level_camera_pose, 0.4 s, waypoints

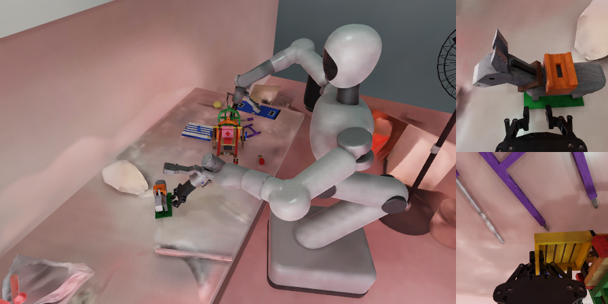R 11 946 1341, -26 97 3, -6 2 -100, 5. L -229 939 756, -69 71 -11, -16 -1 99, 27. Camera 1016, 0 66 75, 100 0 0
R503737585474597503494502400005 L443735439431571489484499599027

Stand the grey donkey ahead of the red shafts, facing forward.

R503737585474597503494502400000 L434744437430571488483500599027
